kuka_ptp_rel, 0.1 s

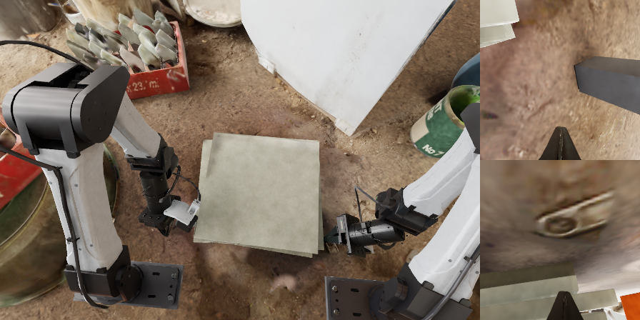R joints -21 145 30 2 -33 63, 130 -202 41, -11 62 -78, -99 -2 12, 0. L joints -2 134 44 -37 3 100, 116 238 89, -60 -3 -80, -79 20 59, 0. Camera 53 11 776, 38 6 -92, 7 -100 -3

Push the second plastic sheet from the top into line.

R: PTP_REL {A1 0.57, A2 0.29, A3 -0.24, A4 0.11, A5 -0.58, A6 -0.13}
L: PTP_REL {A1 2.07, A2 1.91, A3 0.83, A4 1.01, A5 1.85, A6 0.19}
